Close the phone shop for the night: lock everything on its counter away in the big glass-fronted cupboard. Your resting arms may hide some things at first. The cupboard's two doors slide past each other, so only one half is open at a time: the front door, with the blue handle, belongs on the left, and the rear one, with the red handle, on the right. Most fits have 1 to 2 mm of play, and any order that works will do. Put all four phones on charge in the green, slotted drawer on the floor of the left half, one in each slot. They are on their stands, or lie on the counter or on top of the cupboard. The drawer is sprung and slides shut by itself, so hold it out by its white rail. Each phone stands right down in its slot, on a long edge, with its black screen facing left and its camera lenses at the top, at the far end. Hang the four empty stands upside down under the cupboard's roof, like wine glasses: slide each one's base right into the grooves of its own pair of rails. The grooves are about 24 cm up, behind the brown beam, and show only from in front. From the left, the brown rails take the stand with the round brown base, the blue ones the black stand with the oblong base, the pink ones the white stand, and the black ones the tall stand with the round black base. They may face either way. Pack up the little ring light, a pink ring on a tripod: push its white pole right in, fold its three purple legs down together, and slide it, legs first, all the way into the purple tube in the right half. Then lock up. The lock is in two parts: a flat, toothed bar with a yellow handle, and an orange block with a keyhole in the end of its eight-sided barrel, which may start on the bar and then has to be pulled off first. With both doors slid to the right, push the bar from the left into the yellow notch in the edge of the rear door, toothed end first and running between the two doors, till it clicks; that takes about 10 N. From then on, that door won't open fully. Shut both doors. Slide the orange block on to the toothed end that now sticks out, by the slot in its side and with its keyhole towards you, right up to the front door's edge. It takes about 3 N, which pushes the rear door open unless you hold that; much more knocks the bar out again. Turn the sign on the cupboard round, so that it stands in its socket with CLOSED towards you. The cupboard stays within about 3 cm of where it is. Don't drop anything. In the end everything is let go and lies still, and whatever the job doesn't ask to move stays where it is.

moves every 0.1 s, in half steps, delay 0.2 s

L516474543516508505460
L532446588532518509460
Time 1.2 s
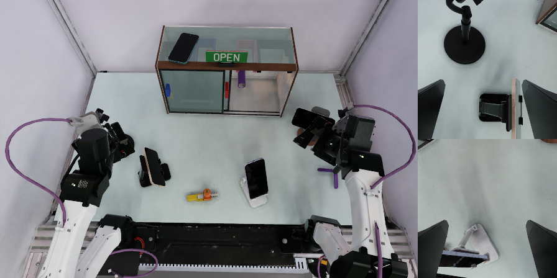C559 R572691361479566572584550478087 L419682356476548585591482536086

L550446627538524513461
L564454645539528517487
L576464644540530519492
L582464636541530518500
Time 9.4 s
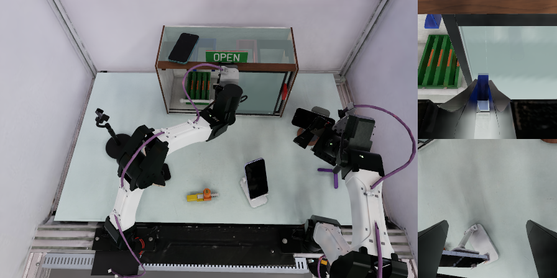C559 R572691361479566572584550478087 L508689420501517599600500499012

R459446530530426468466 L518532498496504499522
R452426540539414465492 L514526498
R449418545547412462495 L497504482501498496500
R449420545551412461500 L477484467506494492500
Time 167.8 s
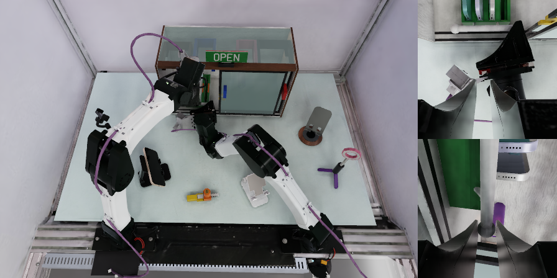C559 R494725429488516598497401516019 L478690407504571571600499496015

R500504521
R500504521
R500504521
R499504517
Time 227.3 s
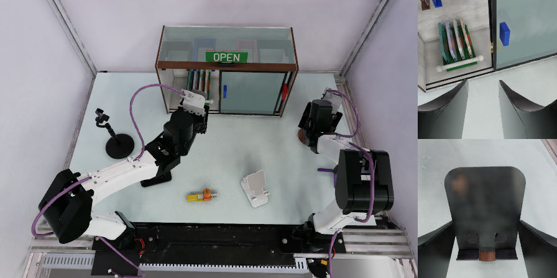C559 R596716398540553575589499454068 L488676387529514595595505471034

R421390468562506545490 L501488502
R403418465562506556490 L501488502
R401436472562508564490 L501490502
R402438481559510574490 L501490502
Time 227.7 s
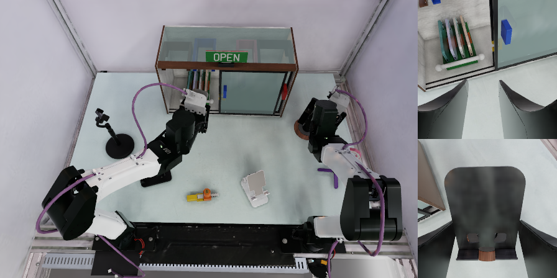C559 R588701394533542585588519456068 L488678388528515595595506471034

R402432487561510580490 L498492501
R398418496559510586490 L498494501
R398410503560510590490 L498494501
R401392510557506593490 L499496498
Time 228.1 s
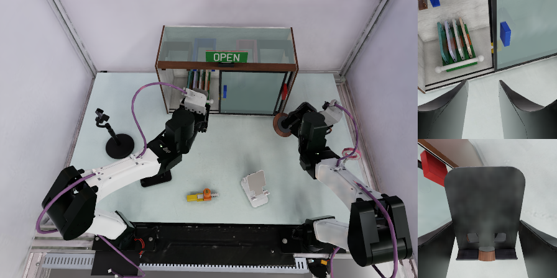C559 R570696391521532592577553464068 L489677389529514595595506470034

R403380512556504598490 L499496498
R402376514552500599490 L499496498
R397372518549494602490 L499496498
R379372523542484600490
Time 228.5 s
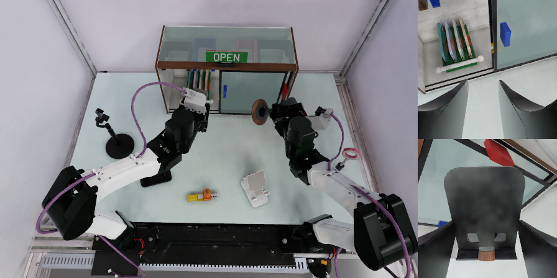C559 R553687392510519598551583479068 L489677389529514595595506470034

R368370527537476599490
R364400528526472590490
R366434527517470581490
R392494523501478556490
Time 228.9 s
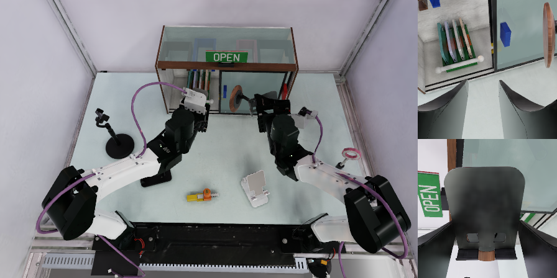C559 R533678395496510599518598491068 L489677389529514595595506470034

R416538520491484538490
R451520511496492526490
R477486505503496524490
R490446501512500524490
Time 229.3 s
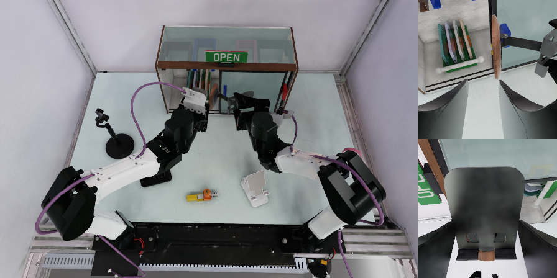C559 R517686400484515598501599485068 L488676389529514595595505470034

R492430500516500524490
R492432500517500522490
R494434500517500520490
R494438500516500518490
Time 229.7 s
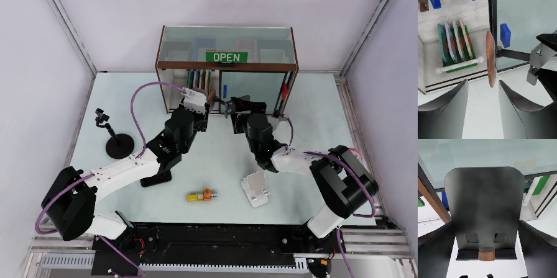C559 R516690400484518597499598482068 L488676389529514595595505470034

R497450499513500515490
R499464496509500510490
R501478497504500505490
R501492497
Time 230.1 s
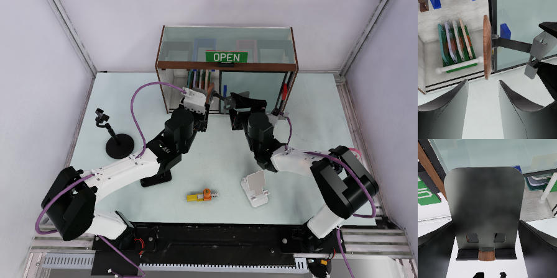C559 R514684401482511598492599488068 L488676389529514595595505470034

R502504499
R502512499
R502514499
R502514499
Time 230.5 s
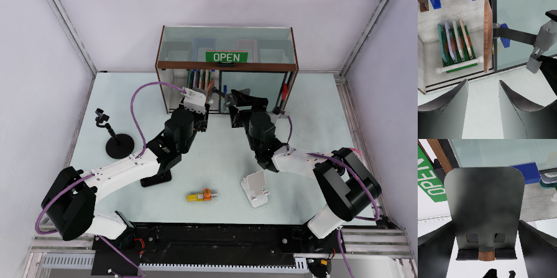C559 R514680400482507598489599490068 L488676389529514595595505470034

R502514499
R502514499
R500512500
R500510500
R500506500
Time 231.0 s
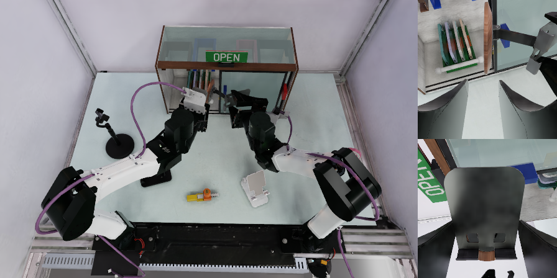C559 R514681400482509598489599489068 L488676389529514595595505470034

R500504500
R500504500
hold
hold
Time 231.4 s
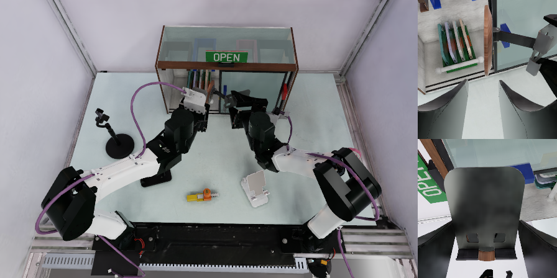C559 R514682400482510598490599489068 L488676389529514595595505470034

L507502508
L515504514499500503500
L518506524
L520518531
L512530524495500506500
L508530525495500506500
L505524523
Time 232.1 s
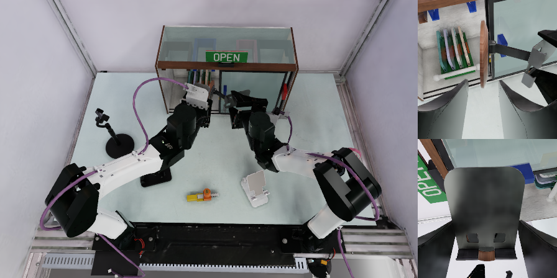C559 R514682400482510598490599489068 L491674391529512595595504470034

L506520527
L505518522
L507518521
L505514523
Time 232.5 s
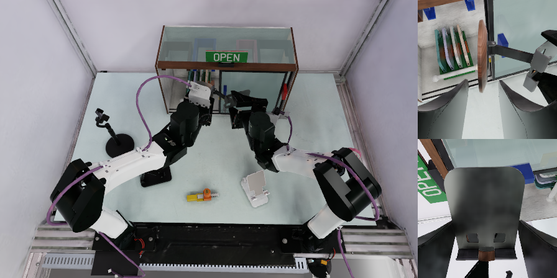C559 R514682400482510598490599489068 L492675394529514595595505470034

L508514527
L506516525
L504516520
L502516514
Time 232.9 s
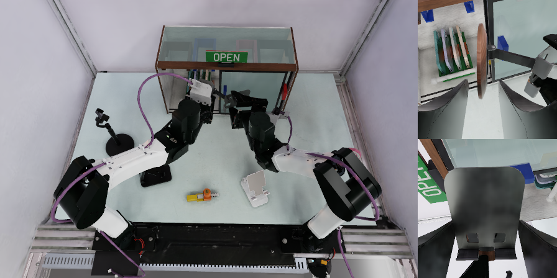C559 R514682400482510598490599489068 L493676396529514595595505470034

L502512512
L501512510
L501512510501500502466
L501512510501500502466
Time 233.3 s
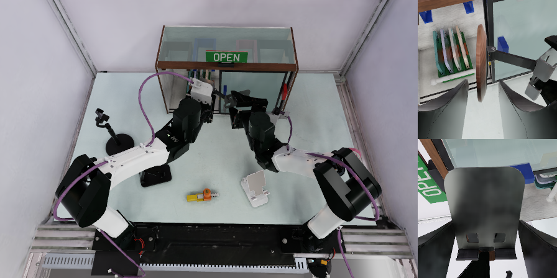C559 R514682400482510598490599489068 L493676397529514595595505470034

L500512508501500502479
L502512506499500503490
L499510504499500504490
R496500499 L499510503499498504490
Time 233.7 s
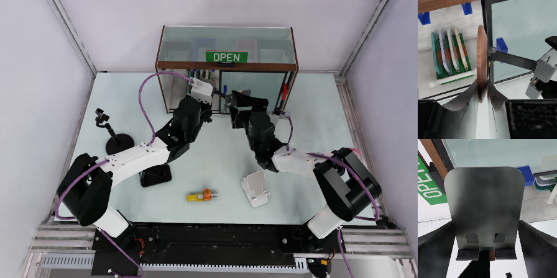C559 R515682400484509598491599489068 L493676397531513594595505469010

R495500497 L496510501
R495500497 L496508501
R493498498 L496508499
R493498498 L496508499
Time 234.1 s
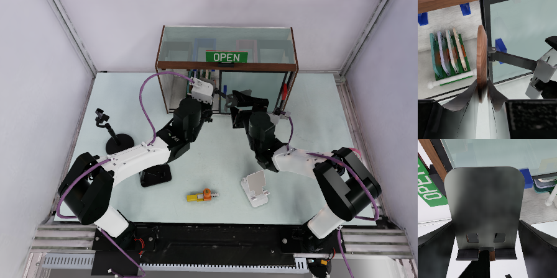C559 R516682401484510598491599489068 L494677398531513594595505468010

R493498498 L496508499
R495500497 L496508499
R495498497 L496506499
R495498497 L496506499
R495498497 L496506499
R495498497 L496506499
R495498497 L496506499
R495498497 L496506499499498503514
R495498497 L496506499499500503514
R495498497 L496506499499500503513
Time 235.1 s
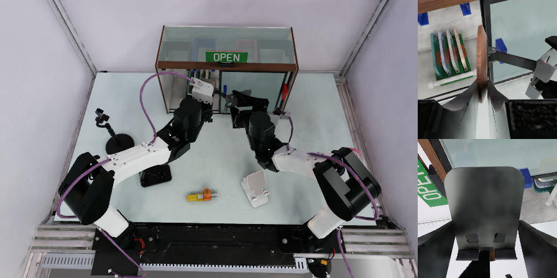C559 R516682401484510598490599489068 L494677398531513594595505468010

R509500501 L501500497
R521502508499512498490 L505492494500504492500
R524504509499512498490 L505492494500504492500
R522504510499512498490 L505492494500504492500
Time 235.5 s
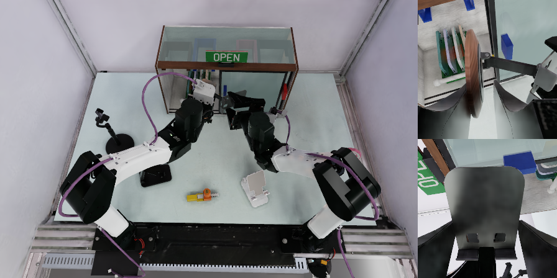C559 R512682399477509597490599488068 L493679398528515595595510470022

R519504509499510498490 L506496500500504492500
R512504505499508498490 L506500505500502492500
R509504503 L506500506500502494500
R504504501 L506500506
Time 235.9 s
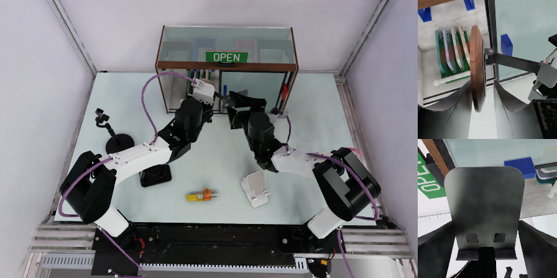C559 R513682400480509598490599489068 L493679399528515595595509470022

L508500504
L508500504501502497477
L508500504501502497477
L508500504501502497486
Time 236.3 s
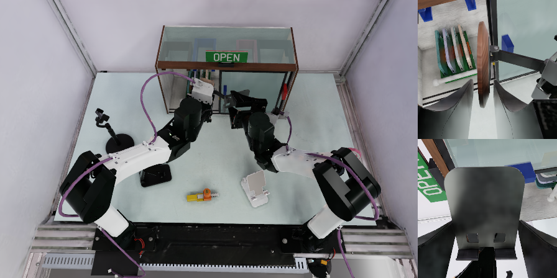C559 R514682400482509598490599489068 L492679399528515595595508470018

L506500505500500500490
L504500505502500499490
R497504499 L503500503500500500490
R497502499 L503498503
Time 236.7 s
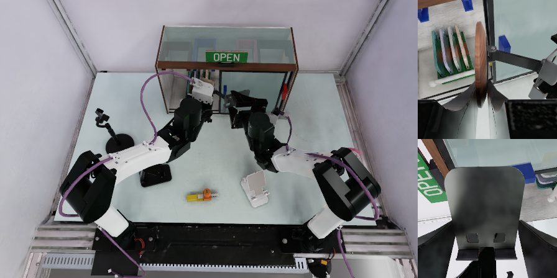C559 R514682400483509598490599489068 L493679399530515594595506469010

hold
hold
hold
hold
hold
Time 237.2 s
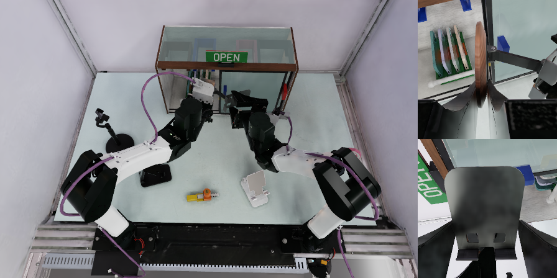C559 R515682400483509598490599489068 L494679399530514594595506469010

hold
hold
R497500499500498500519
R497500499500498500519
R497502499500498500519
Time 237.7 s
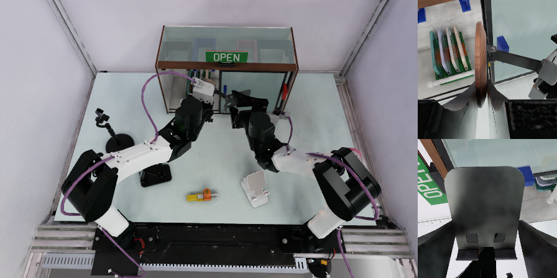C559 R515682400483509598490599489068 L494679399530515594595506469010

R500504500 L500488500
R500504500 L500488500
R500504500 L500488500
R497504499 L498488501
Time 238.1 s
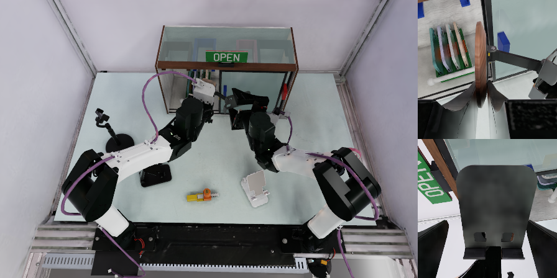C559 R515681400483508598489599490086 L494680399530517594595507469010

R499504498 L500488500
R500504500 L500488500
R505508488497502497500 L500488500
R510510478497504497500 L500488500
R517510461496506495500 L500488500
R517510447494506495500 L500490500
R520512443494506495500 L478476503516496518490
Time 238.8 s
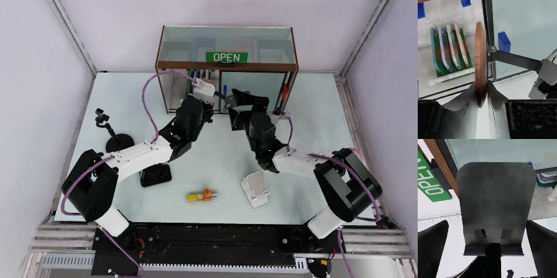C559 R515681399482508598489599490086 L494680399530517594595507469010

R521520445492506494500 L453462504530492541490
R518534444489498491500 L433464500536492560490
R511544442486486488500 L420470494535490573490
R559534469491498490500 L419480488531490578490
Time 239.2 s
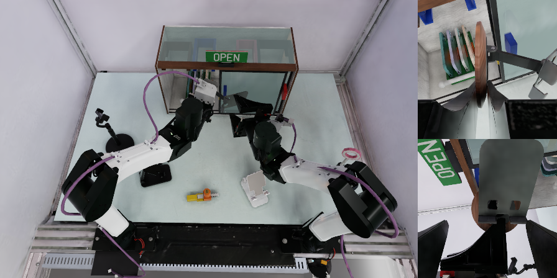C559 R516678390479506598488599492086 L491679400527514595594519471010

R605520494494510495500 L421484489530490581490
R593520511494514495500 L427486487528490581490
R557528509493510492500 L428488485526490582490
R506536500489500491500 L430482484524490583490
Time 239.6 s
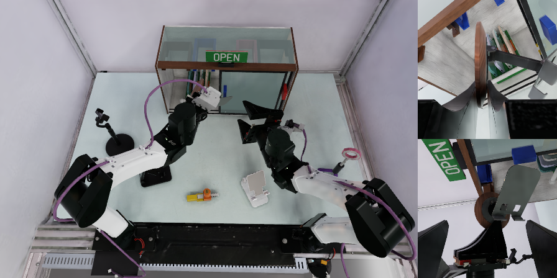C559 R526676385480504598487599493086 L481676399519509598581555479010

R492546496486496490500 L431476482524490585490
R496546499486500490500 L433472481524490583490
R497544499488500489500 L433474479524490583490
R498540501489500491500 L442480483520490578490
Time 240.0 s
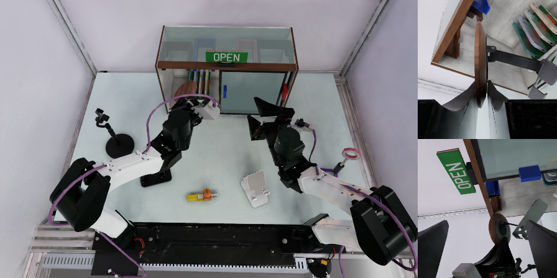C559 R530675386482503598486599494086 L472675397512506599553584489010

R501534502491502492500 L449484485516492572490
R501522502494502494500 L474484496516498558490
R501510502 L491482505514506546490
L498488521510506531490
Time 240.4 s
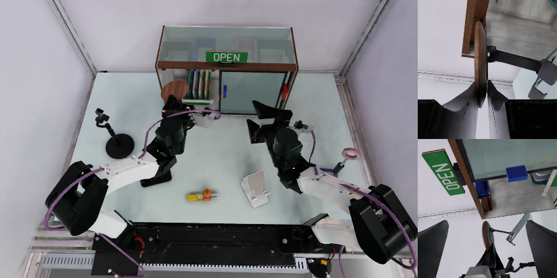C559 R530680385482508598489599490086 L464673396506501600519598498010

R503496501 L503502537505506522490
R503496501 L505522549498504515490
R503496501 L509532554495504510490
R503496501 L512520538497506505490
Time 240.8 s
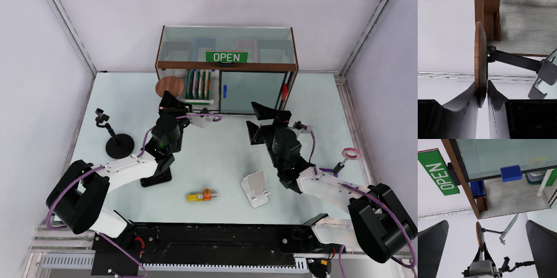C559 R529681385482510598490599488086 L461671399504498600504600502010

R503496501 L513506521500506500490
R503496501 L513496508502508499490
R503496501 L514492506504508499490
R502496499 L514496506502508499490
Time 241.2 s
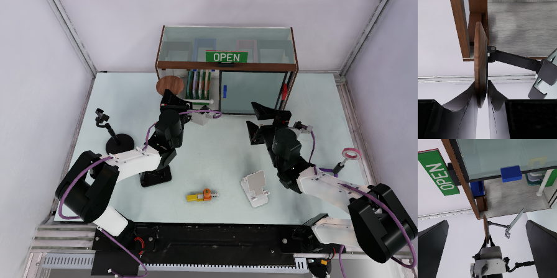C559 R530681385482510598491599488086 L460675404503501600500600499010

R500496500 L514496506502506499490
R500496500 L512496505502506499490
R500496500 L508498504
R500496500 L505502503
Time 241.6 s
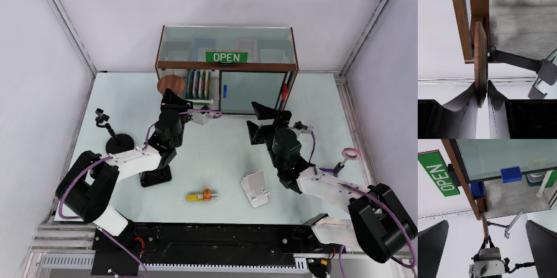C559 R530681385482510598491599489086 L461675404505501600501600499010

R500496500
R500496500
R500496500
R500496500
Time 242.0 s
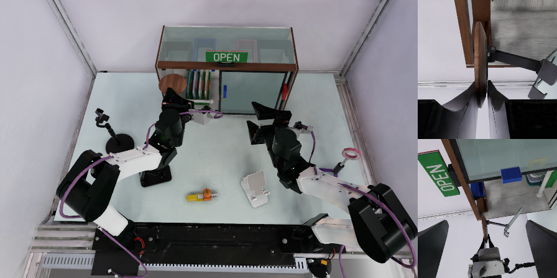C559 R530681385482510598491599489086 L462675404507500600501600500010

hold
R500496500
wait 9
L500502513
L500502527504500499490
L502504539
L505502542506502500490
L508498531506504500490
L510490524506504500490
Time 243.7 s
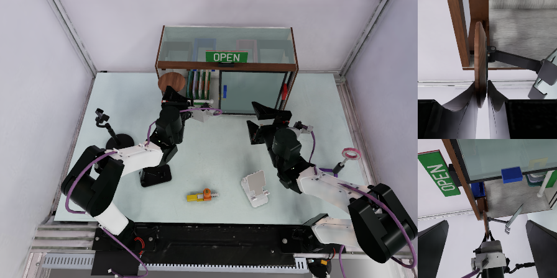C559 R530681385482509598490599489086 L461676408505500600500600500010

L511488522506504500490
L511488522506504498490
L508492518
L507496517
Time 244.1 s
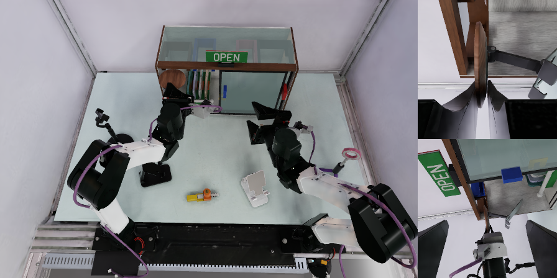C559 R530681385482509598490599489086 L461676412505498600500600502010

L508498518
L508496520
L509496514
L509498508
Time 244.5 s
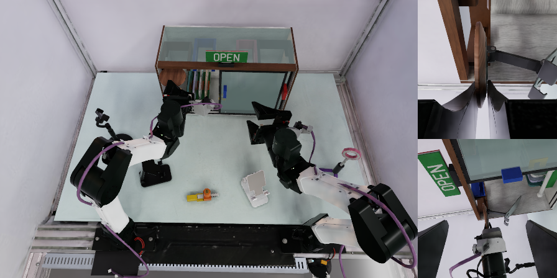C559 R530680385482509598490599489086 L461676415505497600500600503010

L508498504
L508498504
L507498502
L507498502
L507498502
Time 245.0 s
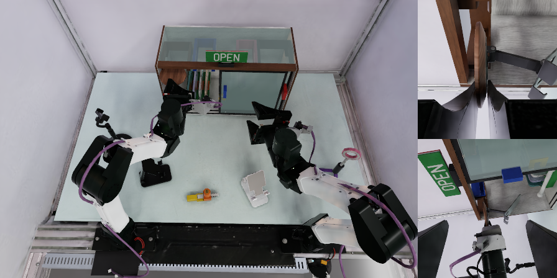C559 R530680385482509598490599489086 L462676416505497600500600503010

L505498503
L503498501
hold
hold
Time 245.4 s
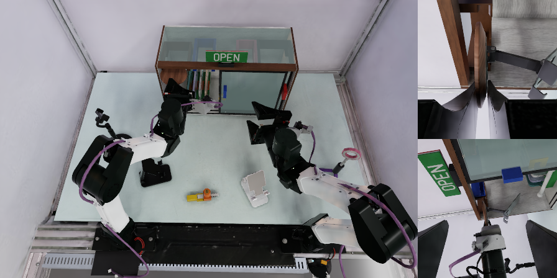C559 R530680385482509598490599489086 L462676416506497600501600503010

hold
L502502493
L505504488496500499490
L505504488
L501504489
L497504490
L497504490
L497504490
L497504490
L498502492
L500500492
L500496492
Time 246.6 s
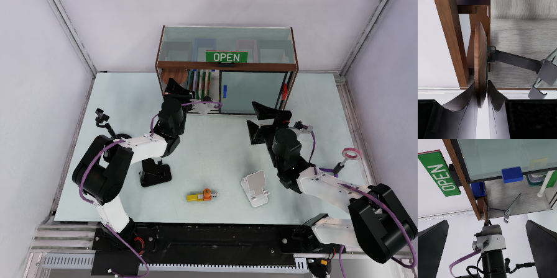C559 R530680385482509598490599489086 L462676416506498600500600502010

L500496492
L500498494
L499506496
L497510499
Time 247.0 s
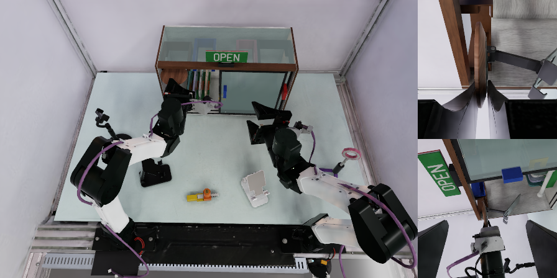C559 R530680385482509598490599489086 L463675416507498600501600502010

L497510499
L498508501
L500504500
hold
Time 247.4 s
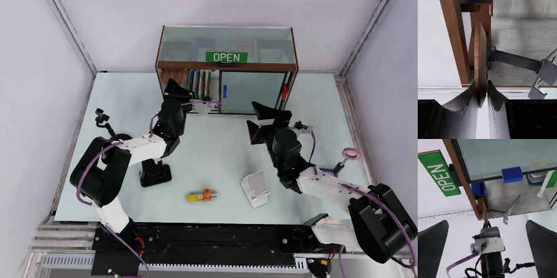C559 R530680385482509598490599489086 L462676415506498600501600502010

hold
L502502506503500501490
L504504511
L505504515505500503490
L506504519505500503490
L508504525
L506502527
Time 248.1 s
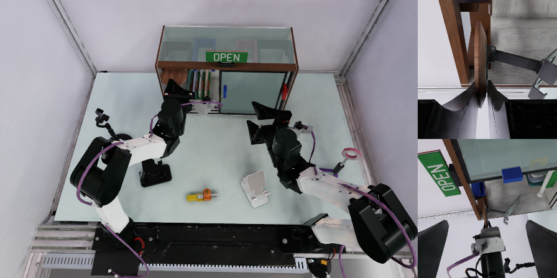C559 R530680385482509598490599489086 L462676415506498600501600502010

L506494532505500503490
L507484536507500502490
L507478536508502500490
L507478536509502501490
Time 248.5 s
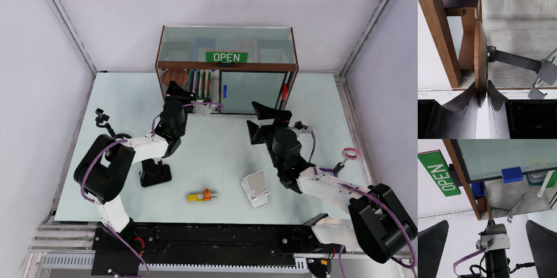C559 R530680385482509598490599489086 L463679416506500600500600500010

L507480536507502502490
L500500500500500500490
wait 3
L496500493
L497500482
L499498484
L497484482
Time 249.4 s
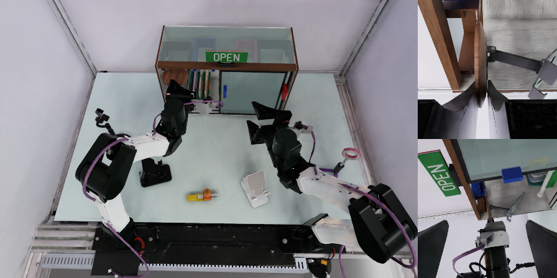C559 R530680385482509598490599489086 L463679417505500600500600500010

L500472481508500498490
L502472479508502500490
L503470476508502500490
L504464478511502501490
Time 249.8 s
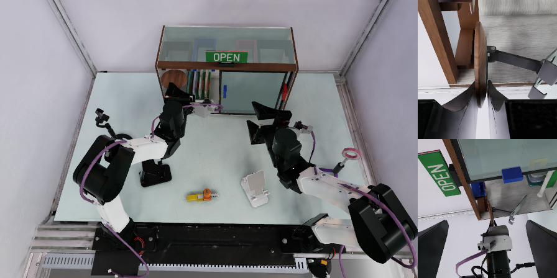C559 R530680385482509598490599489086 L462680415505501600499600499010

L503464482511502501490
L503468489511500501490
L502474493508500500490
L501480496506500500490
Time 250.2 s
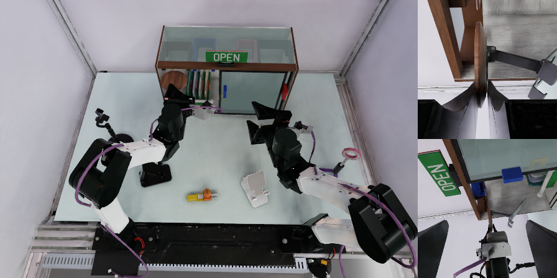C559 R530680385482509598490599489086 L462678412506500600499600500010

L501482496506500500490
L503482495506500500490
L503482497506500500490
L501484497
